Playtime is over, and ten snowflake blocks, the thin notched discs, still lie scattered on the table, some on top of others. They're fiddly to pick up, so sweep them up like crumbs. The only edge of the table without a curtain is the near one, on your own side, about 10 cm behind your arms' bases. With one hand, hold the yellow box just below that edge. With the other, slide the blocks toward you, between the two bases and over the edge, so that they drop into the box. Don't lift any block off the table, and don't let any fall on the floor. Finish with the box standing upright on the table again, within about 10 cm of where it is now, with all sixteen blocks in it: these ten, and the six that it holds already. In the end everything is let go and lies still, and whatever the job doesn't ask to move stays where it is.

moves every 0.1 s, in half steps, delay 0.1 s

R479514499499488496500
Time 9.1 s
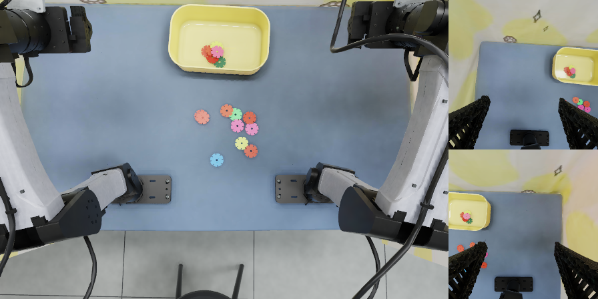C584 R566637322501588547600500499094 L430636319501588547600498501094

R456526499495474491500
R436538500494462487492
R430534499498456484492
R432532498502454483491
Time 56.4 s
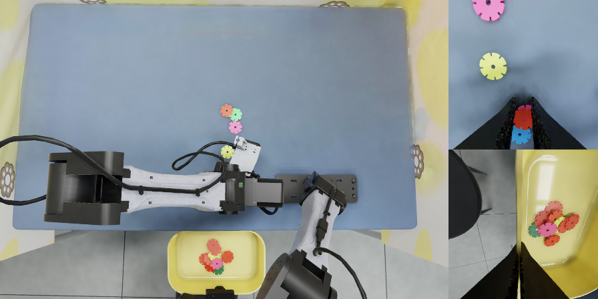C584 R496725188494594532500468595003 L506709259507597524595501468023

L412506389489490521500
L410506383490494523500
L416504406489488521500
L425500419489484519500
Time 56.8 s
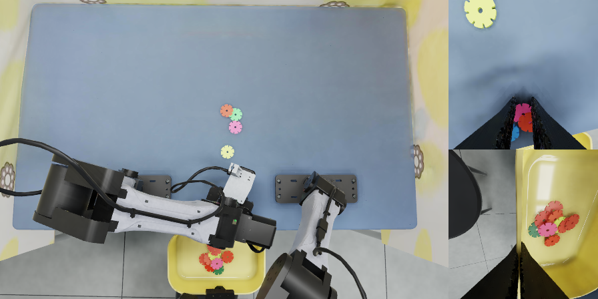C584 R496725188494594532500468595003 L502709245507597522594501466023

L429498423492488519500
L435498421492490516500
L444500429494488515500
L454478439496490511500
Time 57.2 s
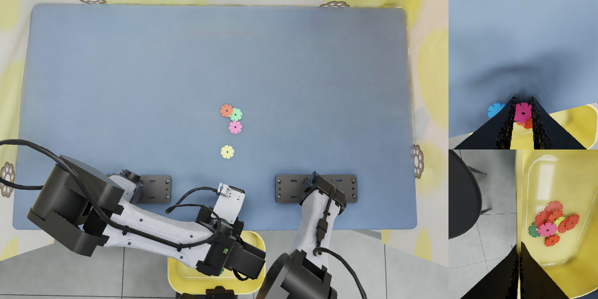C584 R496725188494594532500468595003 L496709232505598519595501468023

L466454450497490510500
L478442495498492507500
L493442536498492504500
L491456576498494501500
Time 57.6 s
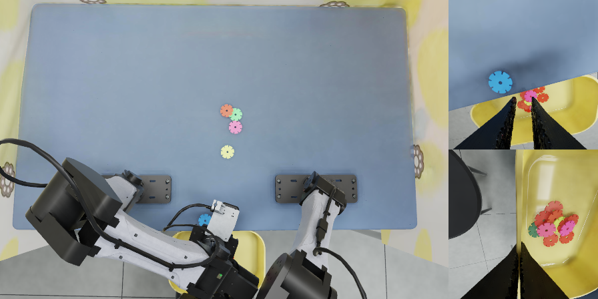C584 R496725188494594532500468595003 L493706224502599516595502469023

L492466596
L484480589
L484488586504508505500
L491486586505508503500
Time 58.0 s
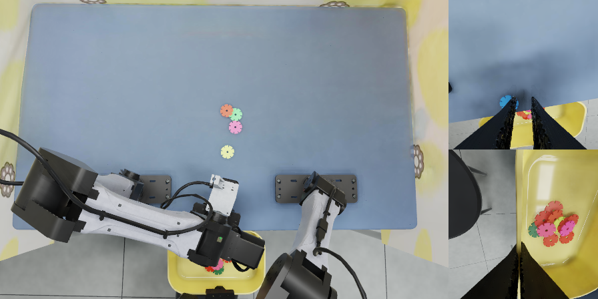C584 R496725188494594532500468595003 L494703238503599514597501476023

L495482583506506501500
L500478584504506499500
L503480587506506498500
L504484586506506498500
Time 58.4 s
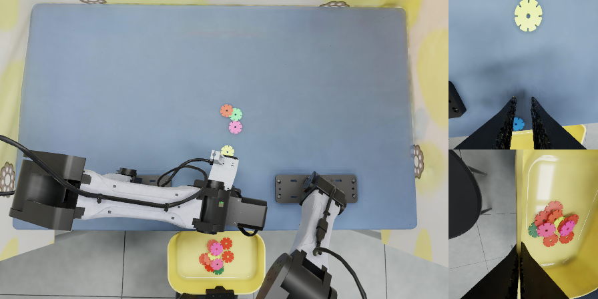C584 R496725188494594532500468595003 L494703251500599514598503479023

L507486586508508497500
L511484588508508497500
L511486585508508497500
L517484589509508495500
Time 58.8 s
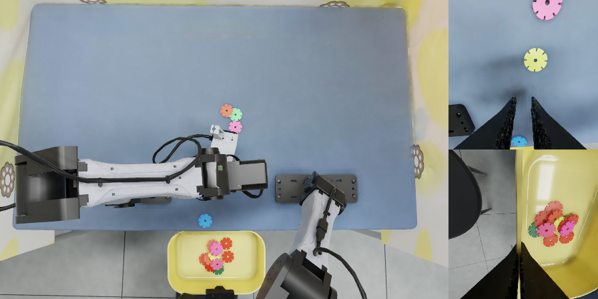C584 R496725188494594532500468595003 L494703264499599514598503483023

L522484592509508495500
L527480589509508495500
L530478593511506494500
L530478596511506494500
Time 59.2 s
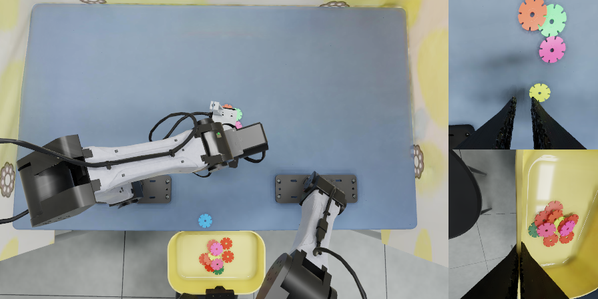C584 R496725188494594532500468595003 L495703277498599515599504485023

L526480594511504494500
L526480597511504494500
L526478597511504494500
L525476593509504495500
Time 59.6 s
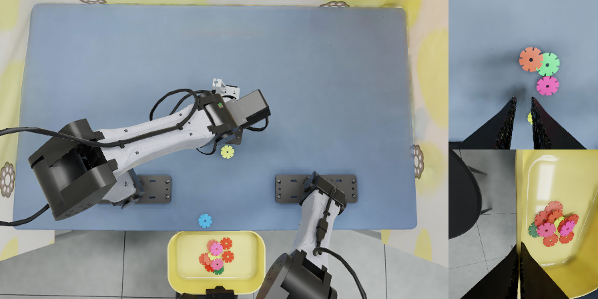C584 R496725188494594532500468595003 L497703290498599516599504487023

L524478588509504495500
L522480579509506495500
L520486561508506497500
L518490555508506497500
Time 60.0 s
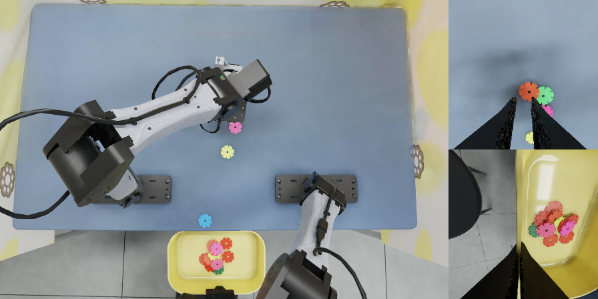C584 R496725188494594532500468595003 L498703301498599517599504488023

L518492549508506497500
L518492549506504495500
L518496542506504495500
L517502535506504495500
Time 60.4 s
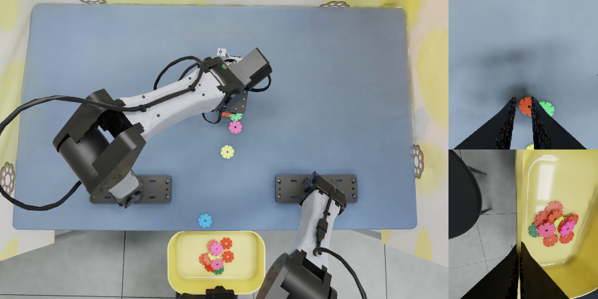C584 R496725188494594532500468595003 L499705306498599517599504488023

L515506526506504495500
L515510522506504495500
L512508518506502495500
L507514515505502496500
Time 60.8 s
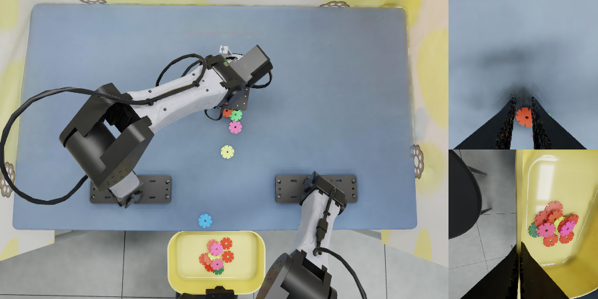C584 R496725188494594532500468595003 L500708309499598518599503487023

L503520510
L500518510
L500514510
L501510507
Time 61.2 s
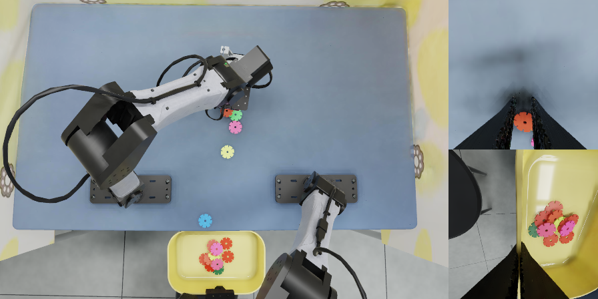C584 R496725188494594532500468595003 L501709309500598518599503486023

L501506507
L501502507
L501502507
L499500506
L499496506
L501494504
L500500500500500500500
hold
L500498500
L500496500
L500496500
L500496500
L500496500
L500496500
L500496500
L500496500
hold
L500496500
L500496500
L500504500
L500510500
L486510473500500503500
L472508446498500504500
L463506430496498508500
L457506417492498512500
L453506415490496516500
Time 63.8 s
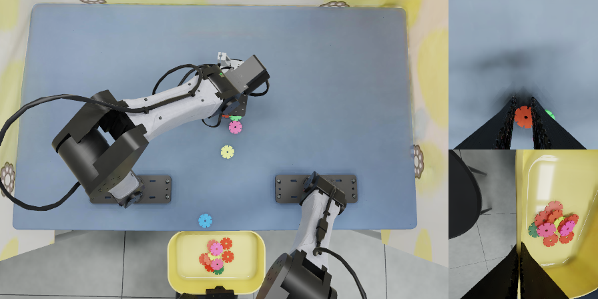C584 R496725188494594532500468595003 L500709305502598521599501486023

L449502413488496517500
L445498411486496518500
L443498412486494518500
L445498414488494517500
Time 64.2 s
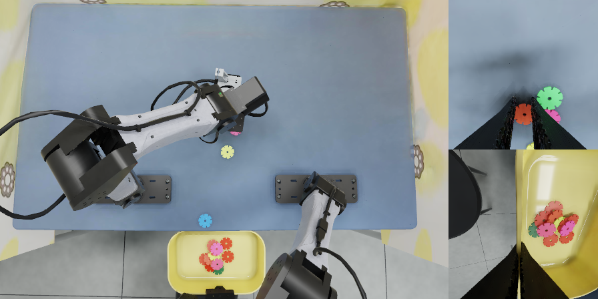C584 R496725188494594532500468595003 L498709296500598521599503486023

L447496417490494516500
L447500420491492515500
L448502424493492513500
L450506427493492513500
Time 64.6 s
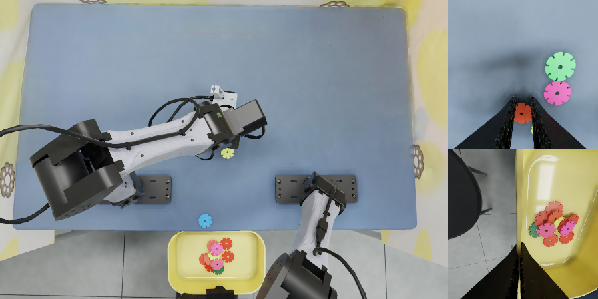C584 R496725188494594532500468595003 L495709286498598520599504487023

L449508429493492513500
L447512430494492515500
L446512428492492516500
L443510425492492516500
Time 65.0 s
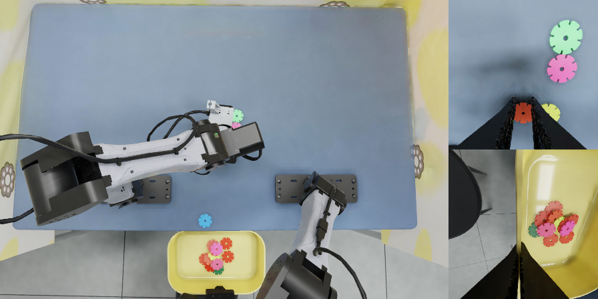C584 R496725188494594532500468595003 L494709278499598522599503489023

L442508423491492517500
L438506422489494519500
L436510426489492519500
L437506427489492519500
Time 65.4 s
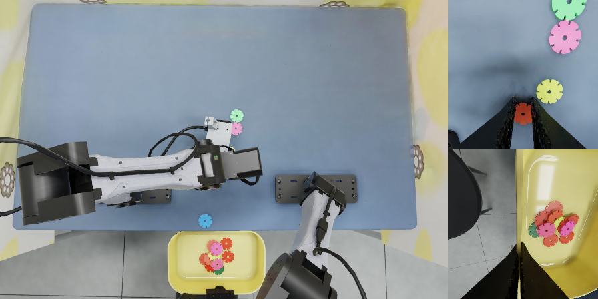C584 R496725188494594532500468595003 L493709269500597523599502490023

L437504427491492517500
L437504427491492517500
L438502432492490516500
L441506435492488516500
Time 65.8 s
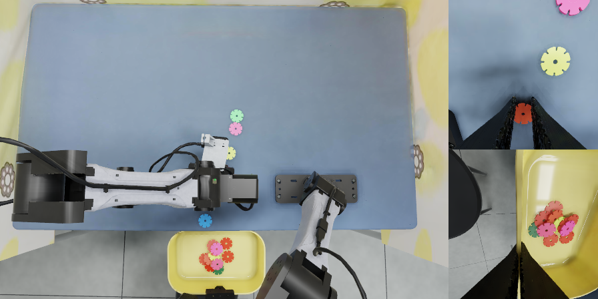C584 R496725188494594532500468595003 L491709260500597523599502490023

L443506438494488515500
L444502439494490515500
L446500438494490515500
L447504440494490515500
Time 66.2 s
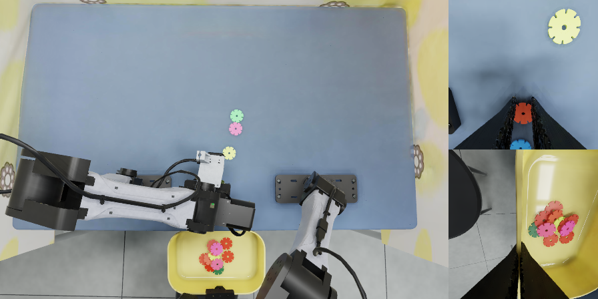C584 R496725188494594532500468595003 L489709251501597523600501491023

L453504440496488514500
L458502444496488514500
L463500440494494512500
L470500437492500512500
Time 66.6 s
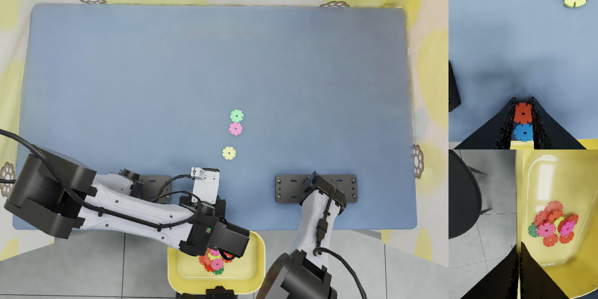C584 R496725188494594532500468595003 L487709242501597523600501492023

L475498433492510512500
L484494431490516510500
L487492432490524510500
L491488431491528507500
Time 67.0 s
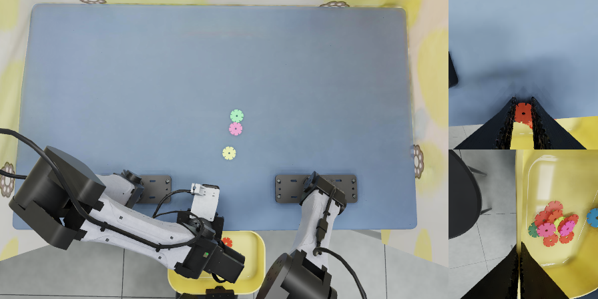C584 R496725188494594532500468595003 L486709233501598521599502484023

L497466448492520503500
L504444463494512502500
L515442506497502500500
L513448546
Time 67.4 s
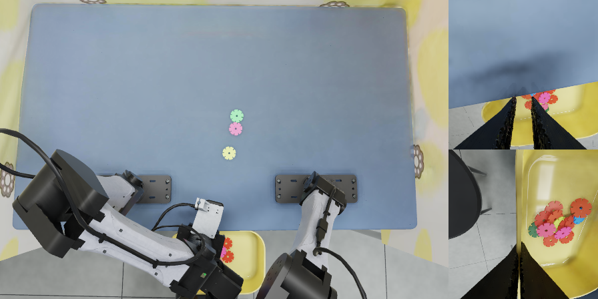C584 R496725188494594532500468595003 L487706224502599516597502475023

L509464579502498503500
L512468595504500502500
L507476589504504502500
L502484590508508504500
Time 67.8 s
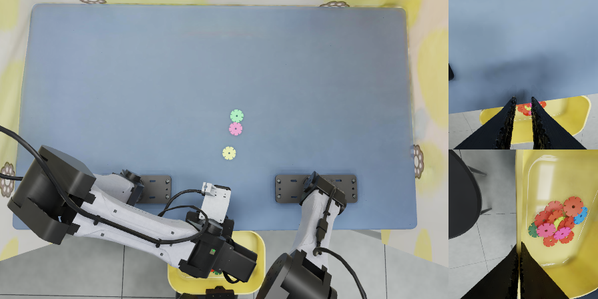C584 R496725188494594532500468595003 L492702234503599514598500482023

L504486592508508504500
L508486588510508503500
L514484588510508500500
L518484590510508497500
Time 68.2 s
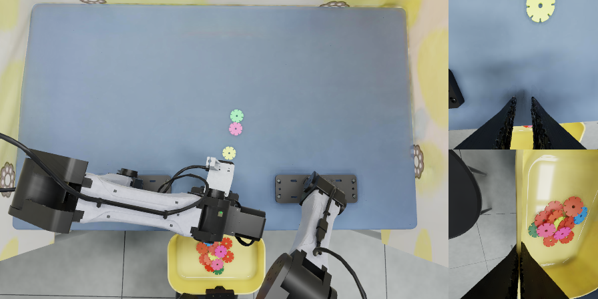C584 R496725188494594532500468595003 L493703247499599515599503485023

L522484589512508496500
L528484593512508496500
L532486595512508496500
L534486591512506496500
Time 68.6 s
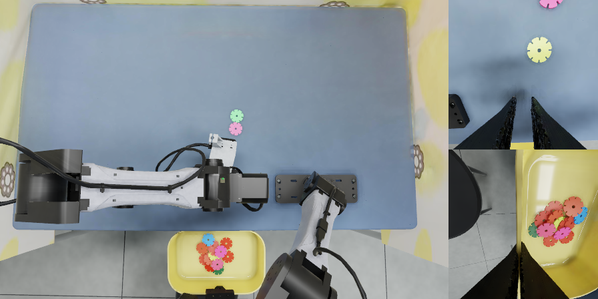C584 R496725188494594532500468595003 L495703260499599515599503487023

L538482590513506494500
L540482586513508494500
L533484571513508494500
L530486563512508496500
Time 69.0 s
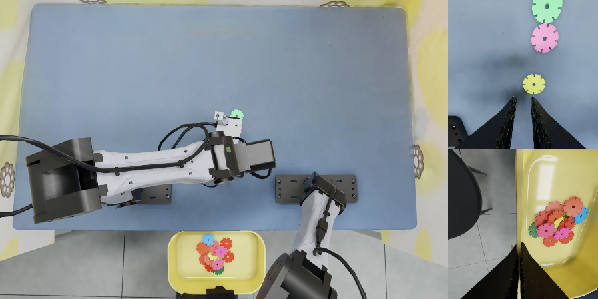C584 R496725188494594532500468595003 L498704271498599516599503489023

L526488559512508496500
L525488554512506496500
L525492551512506496500
L523494545512506496500
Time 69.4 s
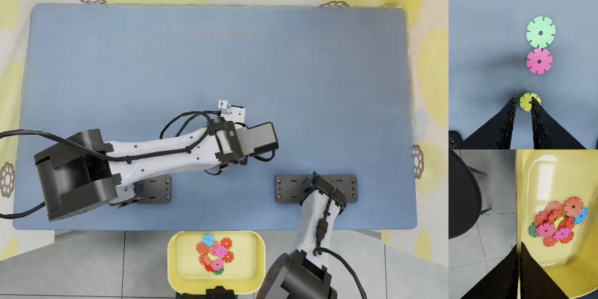C584 R496725188494594532500468595003 L500705277498599516599504488023

L522494544512504496500
L521498537512504496500
L519502531510504497500
L515502526510504497500
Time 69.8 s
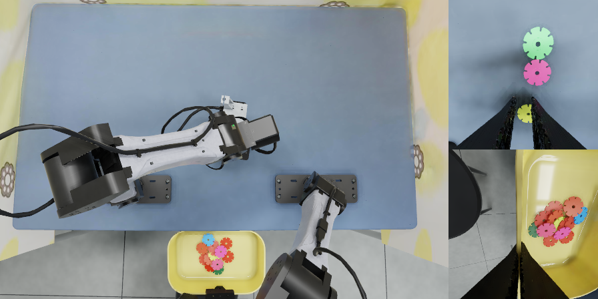C584 R496725188494594532500468595003 L501708280499599516599503486023

L511506524510502497500
L506508521510502497500
L506508521509500498500
L506508521509500498500
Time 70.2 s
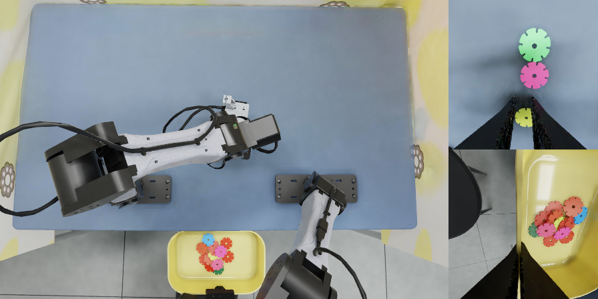C584 R496725188494594532500468595003 L502709281499599517599503485023

L505504519509500498500
L505502519509500498500
L504498518509500498500
L500500500500500500500
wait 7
L501472504504500499500
L502442506510500500500
L505444506510500497500
L505450509510500497500
L499460508510498497500
L497470510510498500500
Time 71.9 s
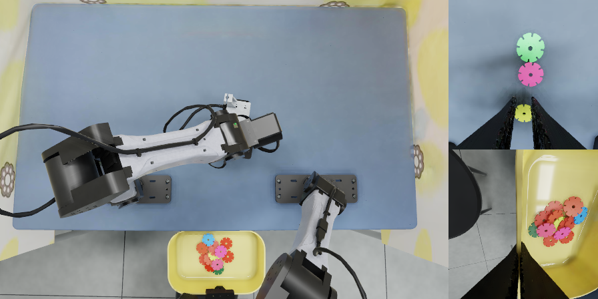C584 R496725188494594532500468595003 L503706281500599517599503485023

L499474511510498500500
L499476511509500498500
L500500500500500500500
hold
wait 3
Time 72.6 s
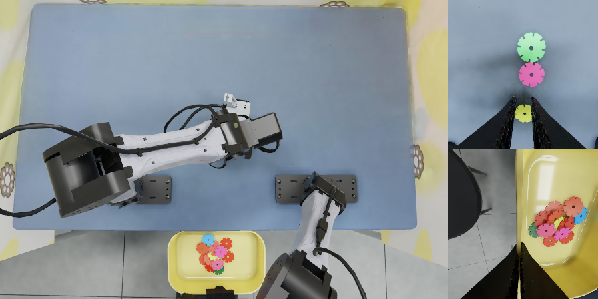C584 R496725188494594532500468595003 L502707281500599517599503485023

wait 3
L500512500
L500530500
L488532482504500502500
L479526461510500503500
L471518434509500505500
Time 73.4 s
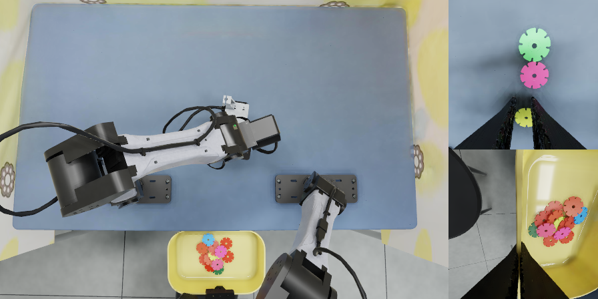C584 R496725188494594532500468595003 L502709280499598517599503486023

L459516410506500508500
L454512396498498514500
L443510387500494516500
L439514398494492518500
